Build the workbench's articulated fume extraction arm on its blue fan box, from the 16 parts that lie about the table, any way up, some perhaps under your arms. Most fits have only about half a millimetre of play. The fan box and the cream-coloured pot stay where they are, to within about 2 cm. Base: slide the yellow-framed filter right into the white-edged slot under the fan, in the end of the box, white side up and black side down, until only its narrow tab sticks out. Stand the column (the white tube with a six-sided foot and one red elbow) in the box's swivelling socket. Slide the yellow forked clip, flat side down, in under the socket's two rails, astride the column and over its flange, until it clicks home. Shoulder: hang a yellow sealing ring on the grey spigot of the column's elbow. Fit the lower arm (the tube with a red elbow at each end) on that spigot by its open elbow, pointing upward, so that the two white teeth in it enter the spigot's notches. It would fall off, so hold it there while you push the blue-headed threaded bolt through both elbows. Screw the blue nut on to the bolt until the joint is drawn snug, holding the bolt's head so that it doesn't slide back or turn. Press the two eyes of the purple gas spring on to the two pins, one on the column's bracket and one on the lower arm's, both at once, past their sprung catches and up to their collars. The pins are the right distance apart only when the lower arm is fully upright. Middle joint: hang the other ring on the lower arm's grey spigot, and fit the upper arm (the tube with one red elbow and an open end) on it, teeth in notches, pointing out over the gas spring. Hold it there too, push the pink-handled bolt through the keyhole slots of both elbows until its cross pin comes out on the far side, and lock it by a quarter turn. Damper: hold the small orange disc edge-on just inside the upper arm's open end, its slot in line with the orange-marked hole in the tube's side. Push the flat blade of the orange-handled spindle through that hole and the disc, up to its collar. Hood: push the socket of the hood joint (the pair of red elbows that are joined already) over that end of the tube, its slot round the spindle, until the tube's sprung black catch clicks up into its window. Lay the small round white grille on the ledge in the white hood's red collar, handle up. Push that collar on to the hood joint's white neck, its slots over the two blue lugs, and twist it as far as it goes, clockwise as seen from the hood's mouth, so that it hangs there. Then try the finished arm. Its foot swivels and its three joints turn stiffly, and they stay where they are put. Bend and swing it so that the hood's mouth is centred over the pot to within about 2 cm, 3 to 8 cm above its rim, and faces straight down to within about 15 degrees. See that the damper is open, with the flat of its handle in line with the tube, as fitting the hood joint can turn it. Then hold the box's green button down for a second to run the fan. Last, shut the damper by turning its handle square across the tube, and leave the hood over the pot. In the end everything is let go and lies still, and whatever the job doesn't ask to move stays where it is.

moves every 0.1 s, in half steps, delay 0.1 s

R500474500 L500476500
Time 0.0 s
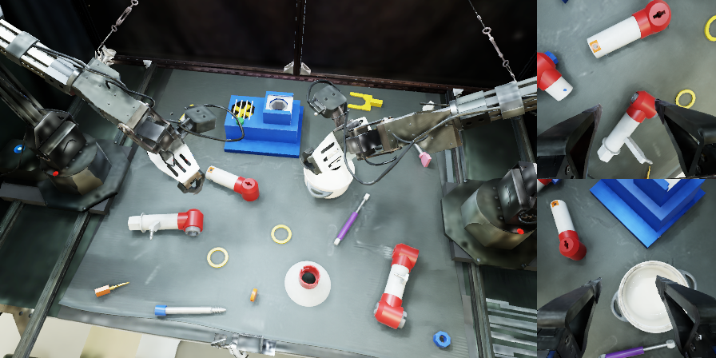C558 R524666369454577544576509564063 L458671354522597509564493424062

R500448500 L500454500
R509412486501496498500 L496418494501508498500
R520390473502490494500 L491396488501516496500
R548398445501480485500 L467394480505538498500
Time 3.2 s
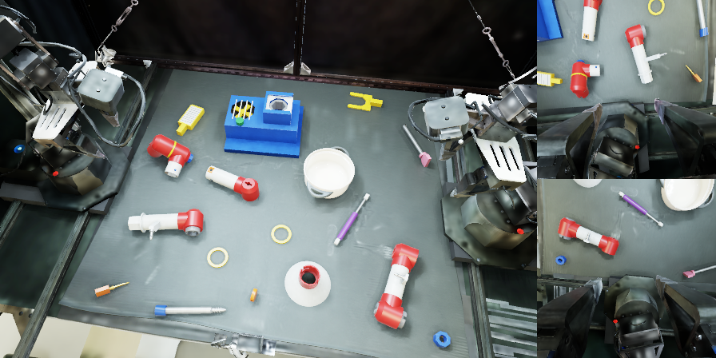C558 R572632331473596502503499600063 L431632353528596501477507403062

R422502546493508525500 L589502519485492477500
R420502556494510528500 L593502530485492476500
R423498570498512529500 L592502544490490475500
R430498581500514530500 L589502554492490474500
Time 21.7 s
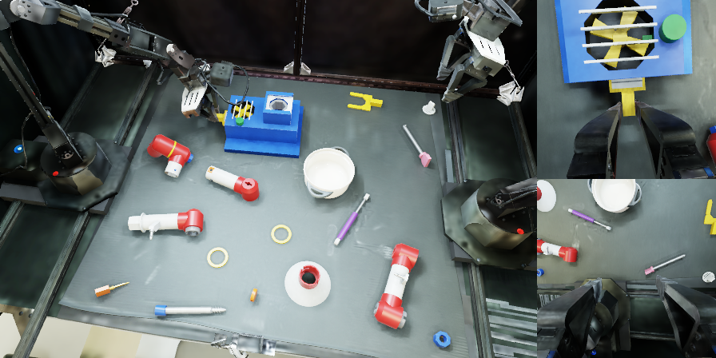C558 R582629377464593492520517596063 L467689416541591494485500401013

L513498498
L511498500
L511498500
L511500498
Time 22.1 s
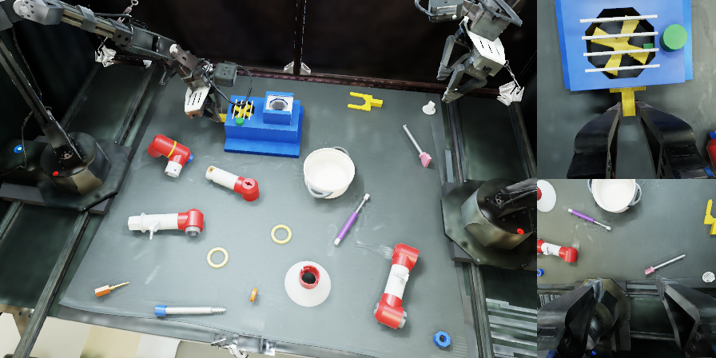C558 R582629377464593492520517597063 L469689416541591494486500401013

L508498501
L508498501
L511498500
L508498501
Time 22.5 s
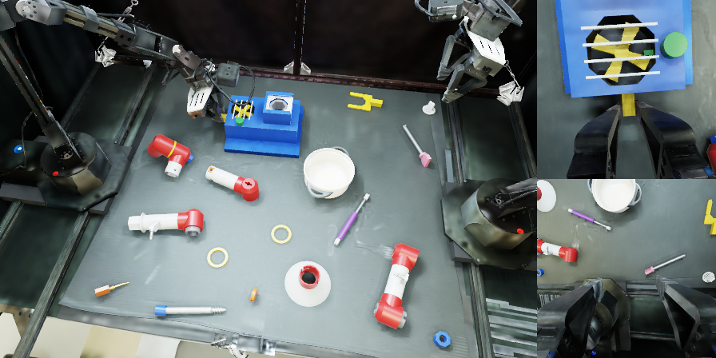C558 R582629377464593492520517597063 L470689415541591494486500401013

L504498501
L504498499
L506498502
L506498502
L506498502
L506496502
L506496502
L504498501
L504498499
L504498499
L504498499
L504498499
L504496501
hold
L504498499
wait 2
R512518513506510496500 L504496501501500498540
R522534527513520492500 L502498501500500500540
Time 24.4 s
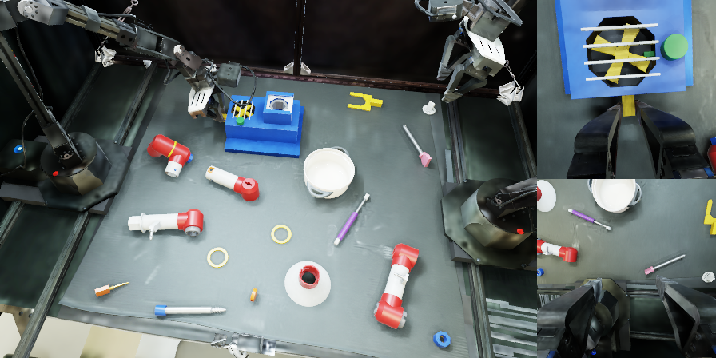C558 R582629378465593492521516596063 L471689416541591494486500401018

R539558550524532485500 L496502499499500502530
R552570568532540482500 L487506500499500504510
R552570591537540481500 L480486501
R548564607538538482500 L471464502
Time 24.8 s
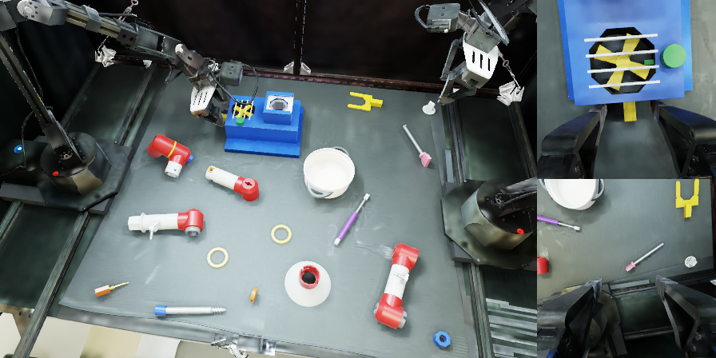C558 R588638387472595512539500592063 L472688415541591495485501401051

R542556619540532483500 L467448486497500503500
R538552624542528485500 L463446467492500505500
R526546628545522489500 L465472432486502514500
R519540630546518491500 L469496404482502521500
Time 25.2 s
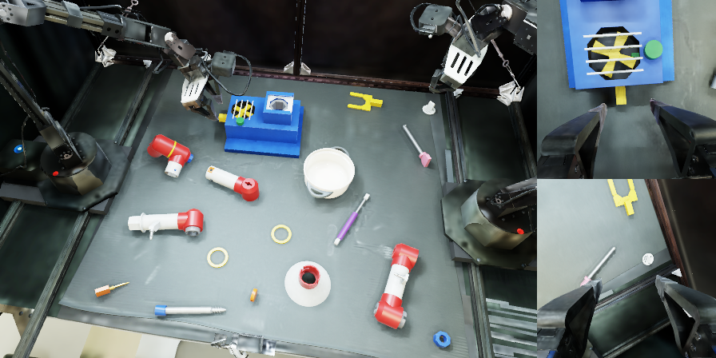C558 R595649411487590543556471578063 L467679411539592491486496401051

R500536623548508496500 L466512383480506527500
R485532618549500501500 L458514376479506529500
R458530604546488508500 L446514380481504534500
R438530588544480514500 L440512383484504537500
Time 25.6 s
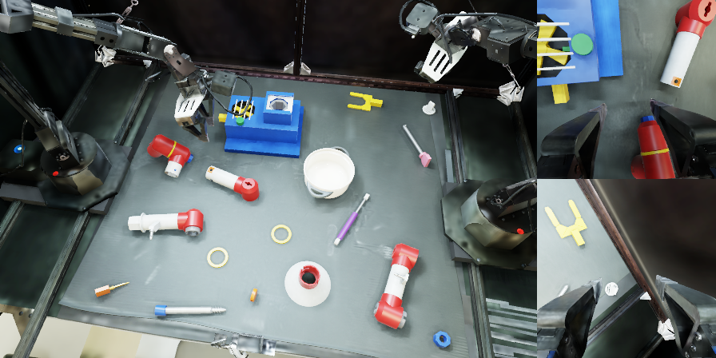C558 R594655430490576564559453566063 L463680392526595480487483402051

R422530568538474518500 L445508395490504539500
R412530549535468521500 L449506407493504538500
R409528529529466525500 L459504415499502538500
R409524516526470529500 L467502420503502537500
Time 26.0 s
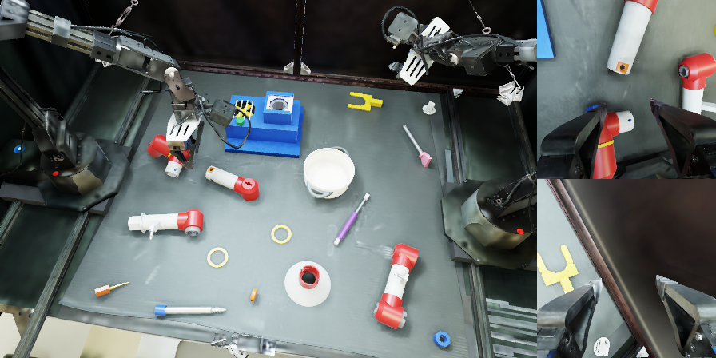C558 R582661443472559576555445563063 L455680374504596473492474404051

R402524494517464534500 L478500415509502539500
R393528474514458539500 L483498413515502542500
R388530445505452544500 L486500416520502539500
R387526425497448548500 L486500422524502534500
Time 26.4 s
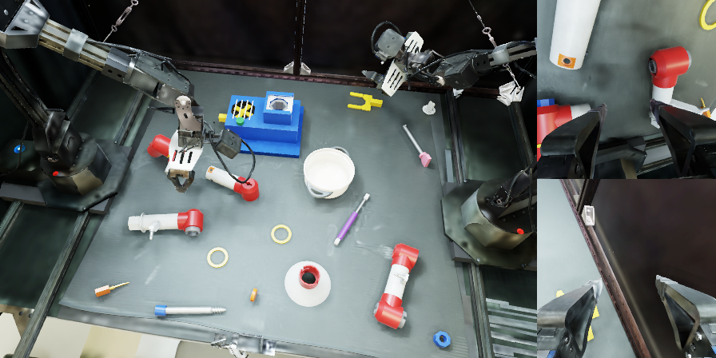C558 R565667443445542572552450569063 L451680358482596478499478402051

R397522403489446549500 L489500432525502526500
R405514391483446551500 L486500440523502523500
R424508381478448549500 L489500455521502518500
R440500378476450549500 L491500467519500513500
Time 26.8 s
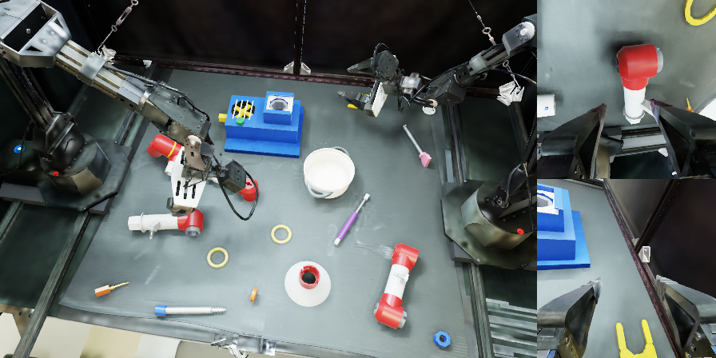C558 R547672428416525549541469586063 L449680345467594491502491400051

R457492391477458541500 L493502485512500507500
R471490404477464534500 L495500496505500504500
R484488422480472527500 L499502504
R492488435482478521500 L500500506
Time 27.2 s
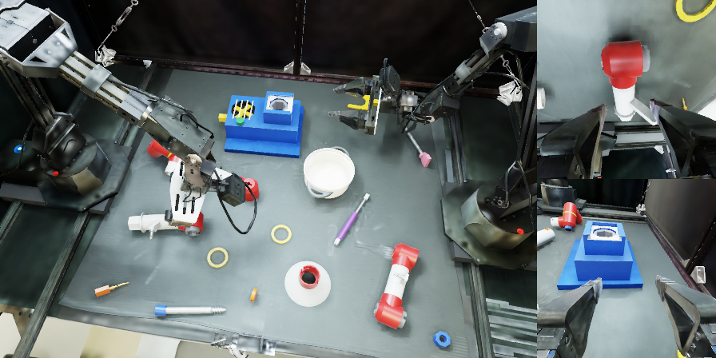C558 R539672412404508525524489596063 L448680341463593497502497400051

R496490458489486513500 L498500506
R499492474495492507500 L498500506
R500492483497496503500 L500502506
R501492485 L501502504
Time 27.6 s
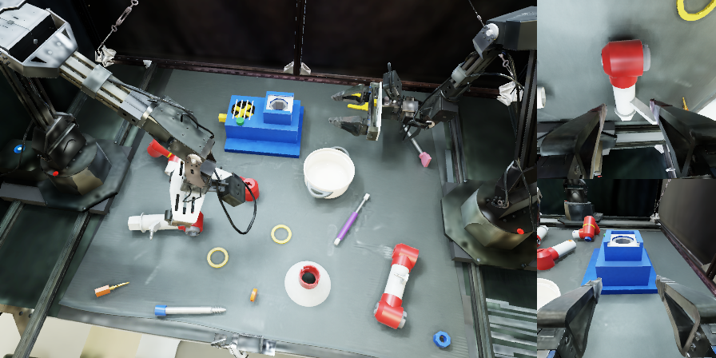C558 R538671407402503519518496598063 L448680341463593497502497400051

R502494488 L501500504
R500494487
R500494489
R500492494
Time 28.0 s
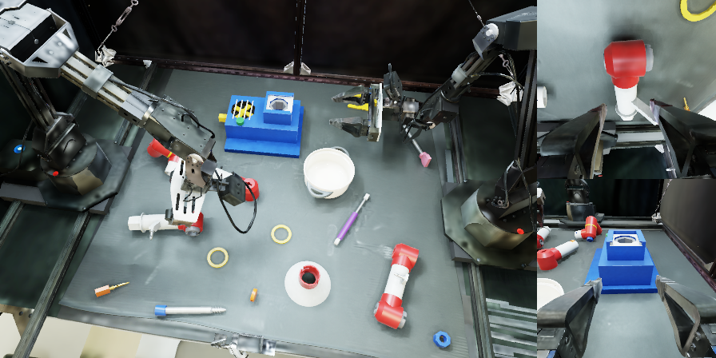C558 R538671406402503518518498598063 L448680341462593497502498400051

R499494496
R500496500
hold
hold
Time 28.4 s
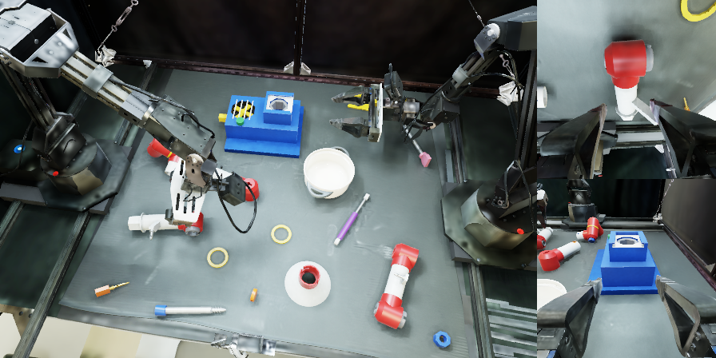C558 R538671405402502517517497598063 L448680341462593497502498400051

L492520499
L487536500502502501500
L482538502
L480534501
L479532499
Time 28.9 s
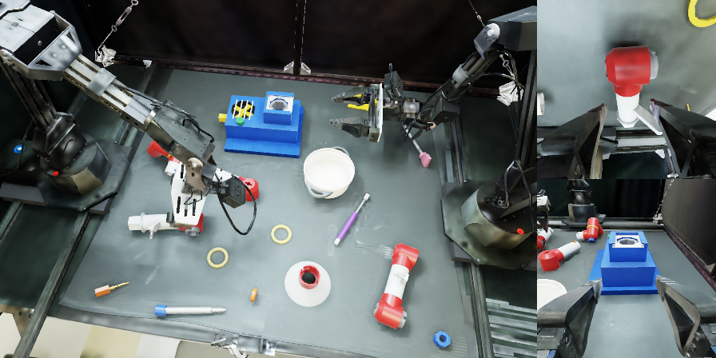C558 R538671405402502517517497598063 L448684342463593497503498400051

L479530499
L482522498
L484518498
L482518498
